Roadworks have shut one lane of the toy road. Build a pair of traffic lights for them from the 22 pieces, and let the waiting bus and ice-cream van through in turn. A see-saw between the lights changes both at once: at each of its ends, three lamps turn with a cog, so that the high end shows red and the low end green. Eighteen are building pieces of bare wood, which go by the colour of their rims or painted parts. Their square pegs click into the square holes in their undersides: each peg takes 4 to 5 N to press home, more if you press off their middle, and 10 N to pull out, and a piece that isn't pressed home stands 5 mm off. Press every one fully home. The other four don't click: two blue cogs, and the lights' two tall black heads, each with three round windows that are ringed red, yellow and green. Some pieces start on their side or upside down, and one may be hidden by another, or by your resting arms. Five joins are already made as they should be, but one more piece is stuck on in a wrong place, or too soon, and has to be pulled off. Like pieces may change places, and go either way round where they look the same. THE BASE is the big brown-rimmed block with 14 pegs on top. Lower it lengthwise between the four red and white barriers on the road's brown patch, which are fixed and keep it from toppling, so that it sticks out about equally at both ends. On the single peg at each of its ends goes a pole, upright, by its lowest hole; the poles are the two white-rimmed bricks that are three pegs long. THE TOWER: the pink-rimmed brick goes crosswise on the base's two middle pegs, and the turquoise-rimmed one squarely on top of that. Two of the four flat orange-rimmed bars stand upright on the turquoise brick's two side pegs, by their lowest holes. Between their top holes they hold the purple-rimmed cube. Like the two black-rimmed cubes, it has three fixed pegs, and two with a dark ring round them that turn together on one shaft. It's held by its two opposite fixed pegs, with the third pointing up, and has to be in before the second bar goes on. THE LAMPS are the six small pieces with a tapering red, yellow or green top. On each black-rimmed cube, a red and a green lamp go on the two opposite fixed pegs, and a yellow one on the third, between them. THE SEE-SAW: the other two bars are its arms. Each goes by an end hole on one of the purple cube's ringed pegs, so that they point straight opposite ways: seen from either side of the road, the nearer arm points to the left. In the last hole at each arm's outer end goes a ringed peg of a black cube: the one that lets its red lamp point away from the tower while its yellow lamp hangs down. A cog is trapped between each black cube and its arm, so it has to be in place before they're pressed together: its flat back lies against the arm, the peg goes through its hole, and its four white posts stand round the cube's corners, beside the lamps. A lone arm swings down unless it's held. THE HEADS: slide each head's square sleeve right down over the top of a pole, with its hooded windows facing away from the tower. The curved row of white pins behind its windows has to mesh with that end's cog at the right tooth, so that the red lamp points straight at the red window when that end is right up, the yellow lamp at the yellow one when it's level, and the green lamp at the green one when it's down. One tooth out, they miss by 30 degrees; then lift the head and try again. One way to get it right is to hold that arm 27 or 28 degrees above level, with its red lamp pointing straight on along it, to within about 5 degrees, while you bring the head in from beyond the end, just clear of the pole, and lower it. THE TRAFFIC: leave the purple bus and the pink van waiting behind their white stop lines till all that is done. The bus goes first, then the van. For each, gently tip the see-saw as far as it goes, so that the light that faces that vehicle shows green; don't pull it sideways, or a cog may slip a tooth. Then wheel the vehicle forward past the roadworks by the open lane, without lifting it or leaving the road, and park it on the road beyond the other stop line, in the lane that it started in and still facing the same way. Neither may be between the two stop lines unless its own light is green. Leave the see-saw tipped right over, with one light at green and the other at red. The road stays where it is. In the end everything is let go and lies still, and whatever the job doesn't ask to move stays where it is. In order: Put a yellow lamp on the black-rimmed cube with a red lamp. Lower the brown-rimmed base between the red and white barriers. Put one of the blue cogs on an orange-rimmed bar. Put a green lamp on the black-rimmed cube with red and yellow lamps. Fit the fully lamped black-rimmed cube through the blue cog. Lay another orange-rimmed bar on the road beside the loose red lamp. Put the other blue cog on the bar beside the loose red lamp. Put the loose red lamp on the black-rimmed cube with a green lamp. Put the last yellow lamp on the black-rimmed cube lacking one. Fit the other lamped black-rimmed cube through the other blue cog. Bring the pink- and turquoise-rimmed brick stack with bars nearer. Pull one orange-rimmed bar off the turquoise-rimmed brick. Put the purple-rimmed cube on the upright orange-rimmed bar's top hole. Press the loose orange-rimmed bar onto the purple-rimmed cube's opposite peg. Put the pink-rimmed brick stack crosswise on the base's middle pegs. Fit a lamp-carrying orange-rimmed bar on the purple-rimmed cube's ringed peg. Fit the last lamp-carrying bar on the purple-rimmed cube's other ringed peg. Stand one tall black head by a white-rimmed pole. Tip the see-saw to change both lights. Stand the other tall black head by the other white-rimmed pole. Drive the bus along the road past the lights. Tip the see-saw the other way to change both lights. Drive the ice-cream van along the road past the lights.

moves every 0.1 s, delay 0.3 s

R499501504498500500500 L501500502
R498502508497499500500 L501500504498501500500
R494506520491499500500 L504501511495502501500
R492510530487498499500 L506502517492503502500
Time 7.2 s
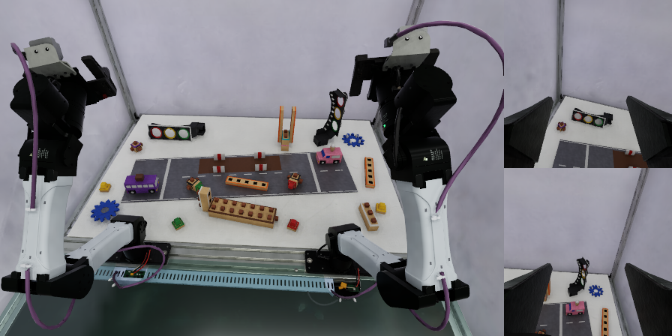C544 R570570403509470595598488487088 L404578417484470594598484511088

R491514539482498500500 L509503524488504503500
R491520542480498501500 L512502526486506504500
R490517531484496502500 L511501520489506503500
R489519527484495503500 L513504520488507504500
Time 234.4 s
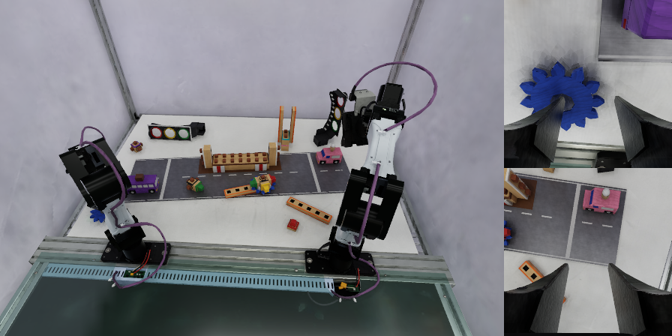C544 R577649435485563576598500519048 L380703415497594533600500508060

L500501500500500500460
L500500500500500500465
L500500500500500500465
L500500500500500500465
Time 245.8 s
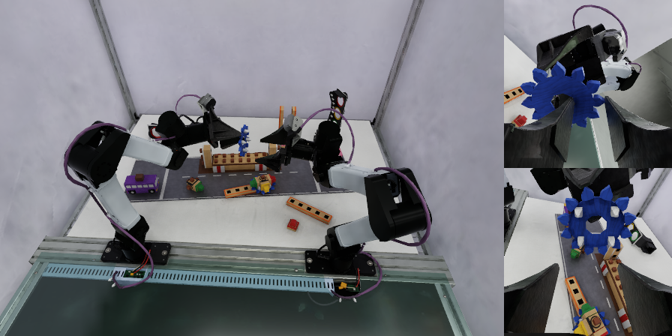C544 R504645421403493521522475594071 L494632424597476502480415451036

R490486511504502501500
R490487510504502501500
R493487510505502501500
R492486509505502501500
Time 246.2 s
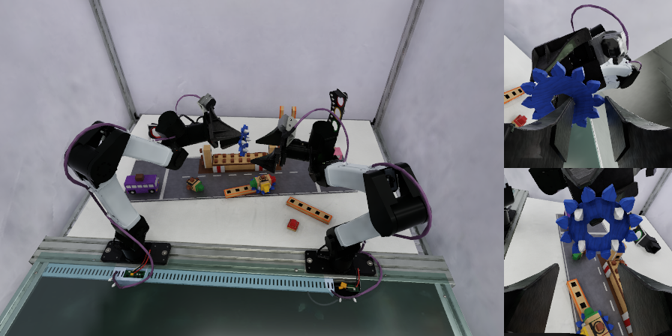C544 R501646422403494521522476595071 L494632424597476502480415451036

R492484509506502501500
R492483509506501501500
R495484508506501501500
R497485508506501501500
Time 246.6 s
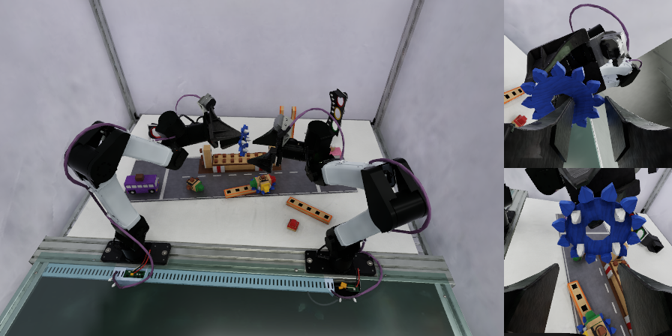C544 R498647423403495522523478595071 L494632424597476502480415451036

R499486506506501501500
R499485506506501501500
R499485505506501501500
R499485506506501501500
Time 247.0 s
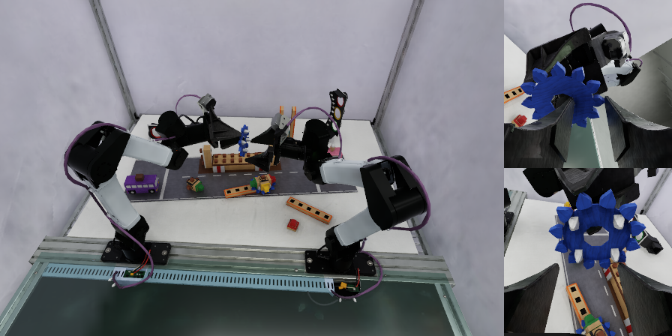C544 R497646424403495522523478595071 L494632424597476502480415451036

R499485505506501501500
R498485505506501501500
R498485505506500501500
R499485505506500501500
R499485505506500501500
R499485505506500501500
R499485505506500501500
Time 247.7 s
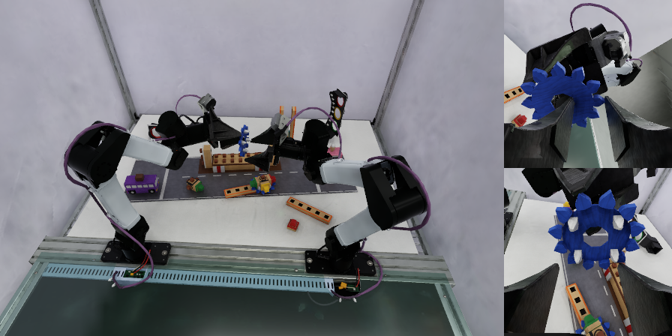C544 R497647424403495523524478595071 L494632424597476502480415451036

R499485505506500501500
R499485505506500501500
R499487504505500501500
R500493502503500500500
R500498501
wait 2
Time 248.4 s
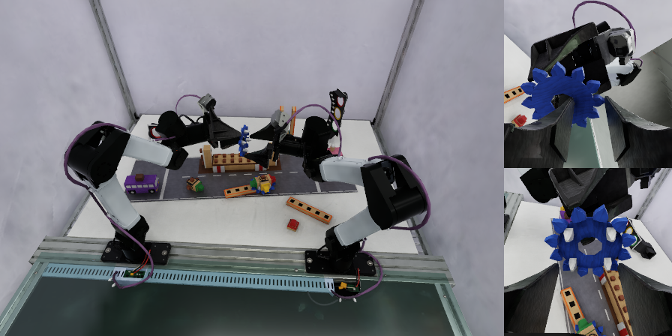C544 R496643425403493523524475594071 L494632424597476502480415451036

hold
hold
hold
R501500500500500500460
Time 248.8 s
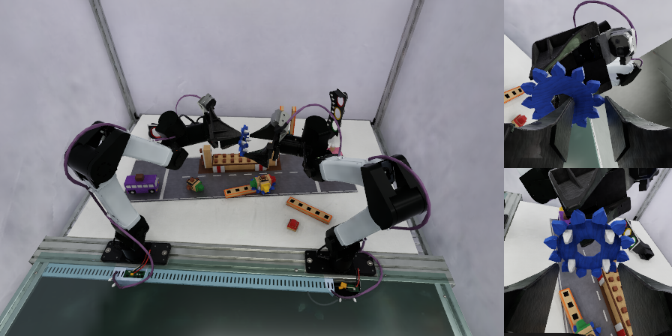C544 R496643425403493523524473593071 L494632424597476502480415451036

R501500500500500500460
R501500500500500500460
R501500499500500500460
R500500499500500500460
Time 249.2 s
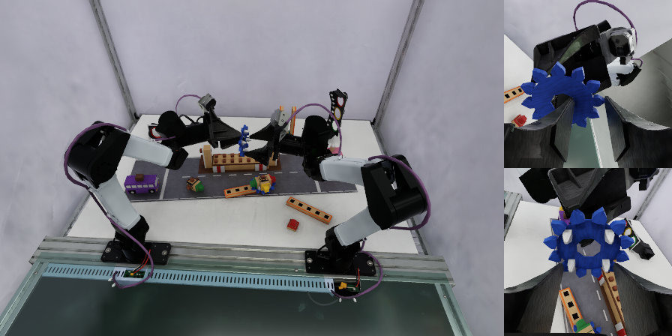C544 R496643425403493523524473593054 L494632424597476502480415451036

R500500499500500500460
hold
hold
hold
